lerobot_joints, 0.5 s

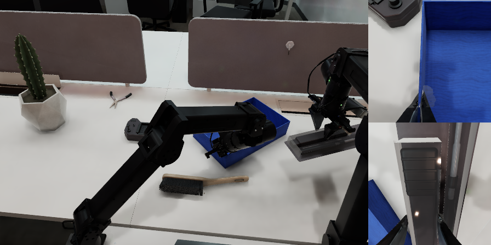R joints -4 104 100 -82 4 67, 348 -331 158, 1 -7 -100, -94 -34 1, 39. L joints -57 141 123 -77 -41 -99, 342 -19 56, 48 41 -78, 64 -77 -1, 3. Camera -276 26 698, 75 8 -65, 11 -99 0
{"right_j1.pos": -3.6, "right_j2.pos": 104.3, "right_j3.pos": 100.1, "right_j4.pos": -82.4, "right_j5.pos": 4.0, "right_j6.pos": 67.1, "right_grip.pos": 44, "left_j1.pos": -56.8, "left_j2.pos": 140.6, "left_j3.pos": 123.2, "left_j4.pos": -77.4, "left_j5.pos": -41.0, "left_j6.pos": -98.5, "left_grip.pos": 3}

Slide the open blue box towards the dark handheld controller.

{"right_j1.pos": -3.6, "right_j2.pos": 104.3, "right_j3.pos": 100.1, "right_j4.pos": -82.4, "right_j5.pos": 4.0, "right_j6.pos": 67.1, "right_grip.pos": 0, "left_j1.pos": -56.7, "left_j2.pos": 139.8, "left_j3.pos": 123.8, "left_j4.pos": -79.0, "left_j5.pos": -41.9, "left_j6.pos": -98.5, "left_grip.pos": 62}
